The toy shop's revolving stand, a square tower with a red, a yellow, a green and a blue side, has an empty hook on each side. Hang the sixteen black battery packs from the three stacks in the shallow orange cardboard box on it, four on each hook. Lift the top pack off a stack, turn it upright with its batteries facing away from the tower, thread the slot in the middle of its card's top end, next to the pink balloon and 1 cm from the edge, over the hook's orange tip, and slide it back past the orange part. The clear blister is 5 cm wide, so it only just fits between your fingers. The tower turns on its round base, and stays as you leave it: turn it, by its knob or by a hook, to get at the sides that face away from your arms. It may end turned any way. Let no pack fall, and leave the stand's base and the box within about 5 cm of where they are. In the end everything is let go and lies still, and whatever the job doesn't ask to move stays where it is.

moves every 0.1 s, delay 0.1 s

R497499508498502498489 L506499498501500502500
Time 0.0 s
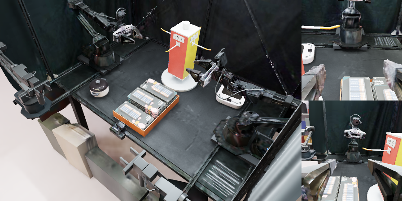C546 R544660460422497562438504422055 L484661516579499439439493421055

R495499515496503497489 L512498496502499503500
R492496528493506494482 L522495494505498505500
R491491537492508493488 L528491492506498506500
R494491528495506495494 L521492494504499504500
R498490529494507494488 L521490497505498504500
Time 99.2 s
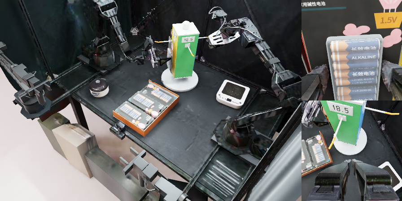C546 R571654483473580553411499455000 L526691523598500519519503402049

L503499498
L502499499
L502499499
L502499499
L502499499
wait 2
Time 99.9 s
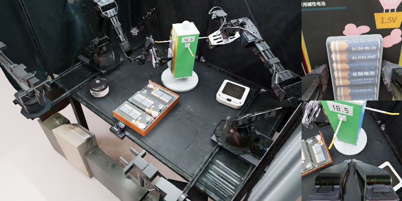C546 R571654483473580553411499455000 L527691523598501519519502402049

hold
hold
L500499500500500500514
L500499500500500500507
L500499500500500500505
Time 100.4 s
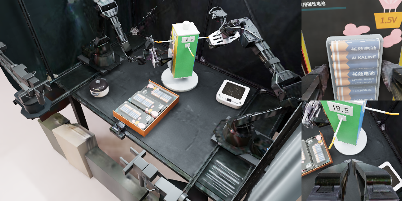C546 R571654483473580553411499455000 L528691523598501519519502402052

hold
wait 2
L491500498
L483499497
L476500493502501503500
L473502490504503507500
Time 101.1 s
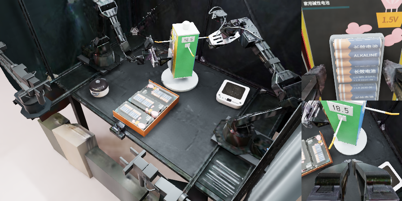C546 R571653483473580553411499455000 L525690523598502520520502402054

L477505488506505513500
L481507488507507517500
L485509486508508519500
L486510484508508520500
L487511481507508520500
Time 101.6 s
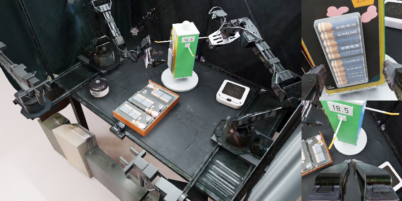C546 R571653483473580553411499455000 L518692518597521514511516402054

L489509479506508519500
L490509479505509519500
L491509478505509519500
L492509477504509519500
L493509477504509519500
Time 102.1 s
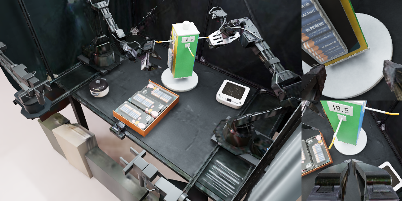C546 R571653483473580553411499455000 L514697511588548507492530405054

L494510477504509519500
L495511479504509519500
L496514480504509519500
L497514479503508519500
L497514479503508519500
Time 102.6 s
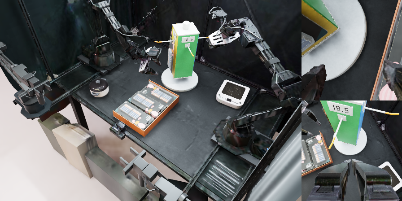C546 R571653483473580553411499455000 L512702502571571502469533411054

L498514479503509519500
L498515480503509520500
L498514480503509520500
L498514480503509519500
L498513481503509519500
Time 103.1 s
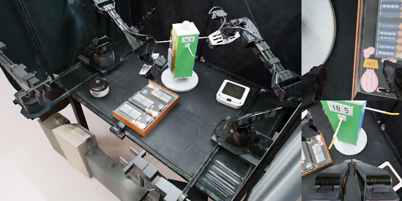C546 R571653483473580553411499455000 L511708495546589499447527420054

L499513481502509519500
L499513481502509519500
L499512482502509519500
L499512482502509519500
L499511482502510518500
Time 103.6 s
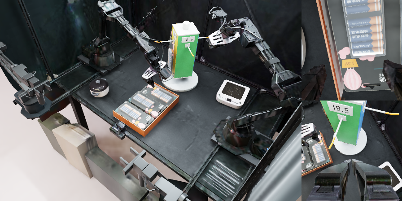C546 R571653483473580553411499455000 L510715488518598500429513431054

L499510483502510518500
L500505487501527512500
L500501493500543505500
L501497496499553501500
L501497496499555500500
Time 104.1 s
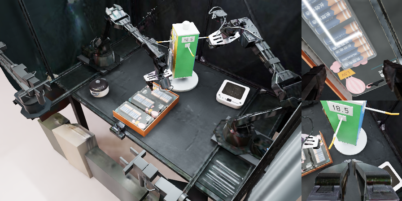C546 R571653483473580553411499455000 L510719484498600503405499468054

L501496495498555500500
L500497495498555500500
L500497496498555500500
L499497496498556500500
L499497496498556500500
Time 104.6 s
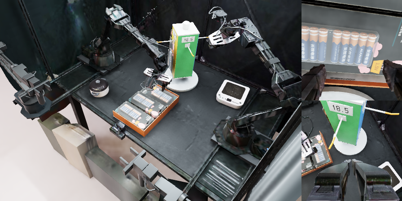C546 R571653483473580553411499455000 L510719483498600503416497555054

L499497497499555500500
L499497497499555500500
L499497497498555499500
L499497497498555500500
L498497497499555500500
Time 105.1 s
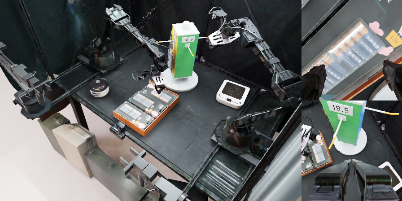C546 R571653483473580553411499455000 L509719483498600502483497598054

L497497499499555500500
L497497499499555500500
L498503500499535500500
L499507500499514500500
L499509501
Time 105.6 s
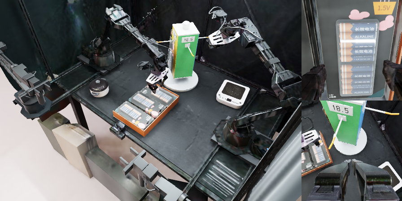C546 R571653483473580553411499455000 L509720482499600501561499579054

L498511502
L498512502
L498511502
L498510502
L498510502
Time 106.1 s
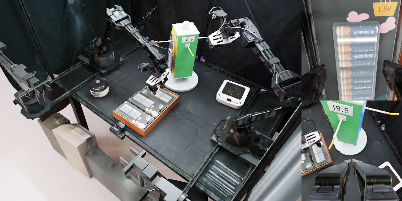C546 R571653483473580553411499455000 L510723483500600501562499578054

L498507501
L497505501
L497503501
L497503501
L497503501
L497502501
L498501501
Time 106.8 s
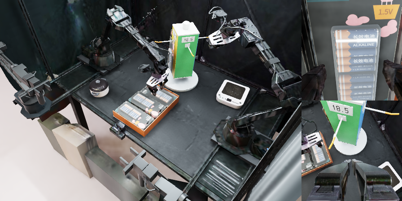C546 R571653483473580553411499455000 L510725483499600501562500578054

hold
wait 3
L501500500
L504502501500502500500
L504503501
L504503501
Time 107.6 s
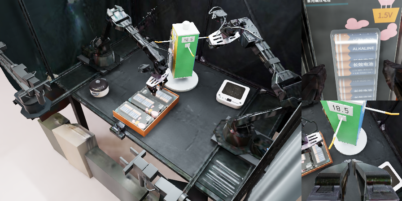C546 R571653483473580553411499455000 L510726484499600501563500578054

L503505500
L502507499
L501508499
L500510500
L500509500
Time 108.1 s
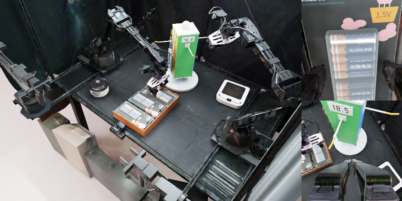C546 R571653483473580553411499455000 L510728484499600501563500577054

L500509500
L500508500
L499506501
L500503500
L500503500
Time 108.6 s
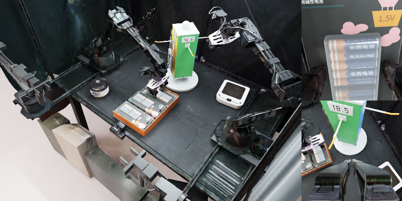C546 R571653483473580553411499455000 L510730484499600501563500577054

L500503500
hold
hold
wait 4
L500500500500500500482
L500500500500500500482
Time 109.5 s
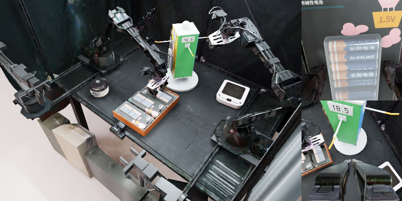C546 R571653483473580553411499455000 L510731484499600501563500577052

L500501501500500500488
L500501501500500500488
L500500500500500500488
L500495501
L500490500
L500480501
L501470500
L502460498
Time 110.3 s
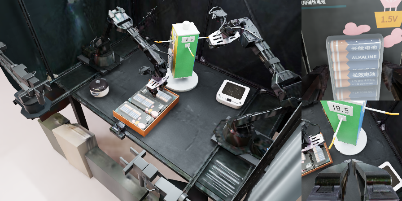C546 R571653483473580553411499455000 L509730485497600502563500577049

L504450496498500497490
L504452496498500497490
L503457496497500497490
L503468496497479497490
L503476496498458496490
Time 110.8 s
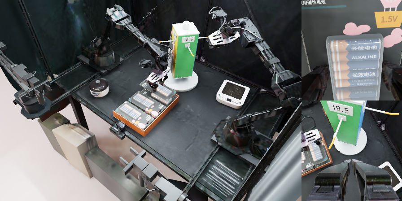C546 R571653483473580553411499455000 L510718485496600503560500580049

L503482497498447496490
L503483496498445496490
L502483496498444496490
L502483495498444496490
L502483495498445496490
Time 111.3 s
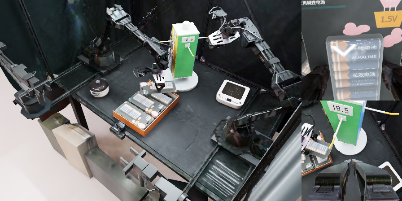C546 R571653483473580553411499455000 L510717485496600504481496598049

L502483494498445496490
L502484494498445496490
L501485494498445497490
L501486494497445497490
L502486494498445497490
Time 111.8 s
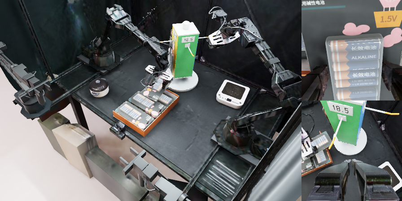C546 R571653483473580553411499455000 L511717485496600504411495546049

L502486494498444496490
L502487495498444497490
L502488494498445496490
L503488495498445497490
L497483498495462491490
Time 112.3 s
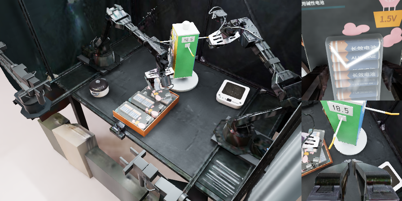C546 R571653483473580553411499455000 L511716485496600504409498459049

L492480501494478486490
L486474503493487481490
L481472503493489479490
L480474505493490478490
L482475507493490479490
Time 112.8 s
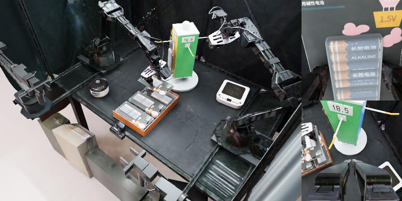C546 R571653483473580553411499455000 L506712488516599500431511429049

L483475508493490479490
L483476509493490479490
L483477509493491479490
L484478510493491479490
L485479511493491479490
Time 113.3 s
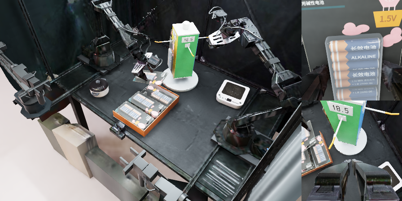C546 R571653483473580553411499455000 L499705493541591499448522417049

L485479511493492479490
L487480512493492479490
L488481512493493479490
L490482513494493479490
L492483513494493479490
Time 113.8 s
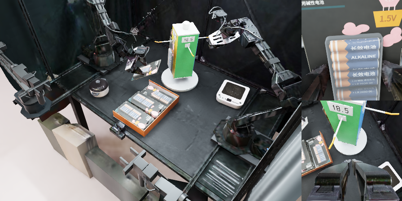C546 R571653483473580553411499455000 L492698500568573499473525407049

L494485514494493478490
L496486514494493478490
L498487514494493478490
L500487514494493478490
L503488514495493478490
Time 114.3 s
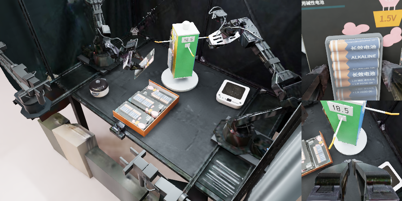C546 R571653483473580553411499455000 L490693507587549504494520402049

L505490514496493478490
L508492513496493478490
L510492513496494478490
L511492512496494478490
L512493511497494479490
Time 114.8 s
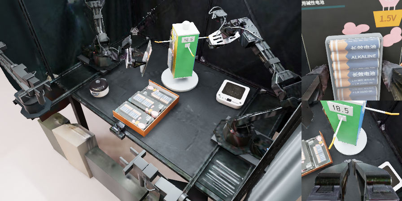C546 R571653483473580553411499455000 L493690514597521513511509401049

L510494508498496485490
L509496505500498491490
L509498503500499494490
L509498503500499495490
L509497503500499495490
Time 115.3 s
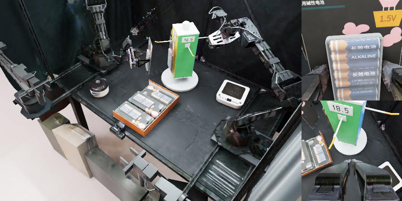C546 R571653483473580553411499455000 L497689517598506518518504402049

L508497502500500496490
L508498501500500496490
L507498500500500496490
L504498500
L502497498
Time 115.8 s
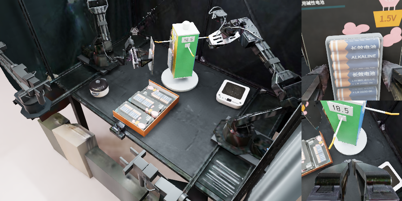C546 R571653483473580553411499455000 L500689518598502519519503402049

L501497498
L500496498
L500496498
L501497498
L500498498
L500498498
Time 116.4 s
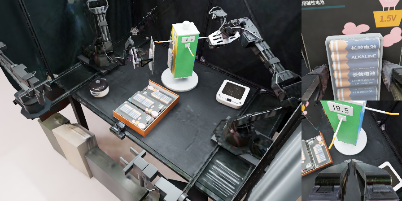C546 R571653483473580553411499455000 L501689518598501519519503402049

hold
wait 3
L503500500
L506501500
L509501502
L511502502
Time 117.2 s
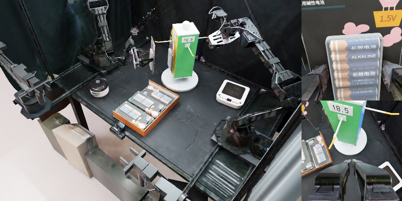C546 R571653483473580553411499455000 L501688518598500519519503402049

L512503503
L513504502
L515504503
L517504503
L524502505
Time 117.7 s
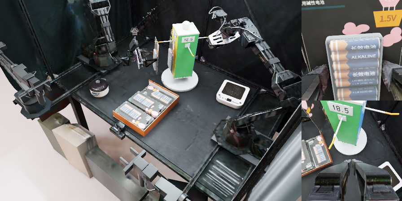C546 R571653483473580553411499455000 L507690519598500519519503402049

L527502506
L521501505
L518500503
L516500502
L516499503
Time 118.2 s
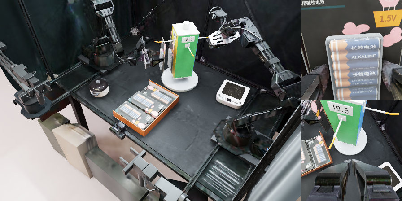C546 R571653483473580553411499455000 L516691521598500519519503402049

L513500503
L511500502
L509500502
L509499502
L509499502
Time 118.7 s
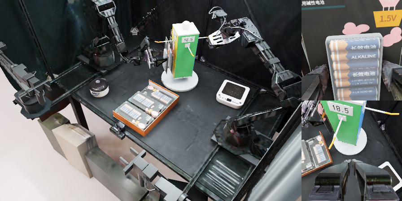C546 R571653483473580553411499455000 L522691522598501519519503402049

L508499502
L505499501
L502499501
L501499500
hold
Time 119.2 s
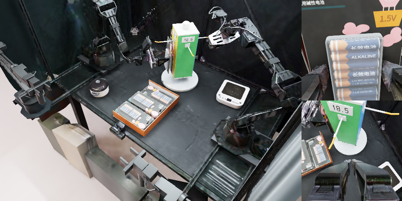C546 R571653483473580553411499455000 L524691522598501519519503402049

hold
L501499501500500500514
L501499501500500500507
L500499501500500499505
hold
hold
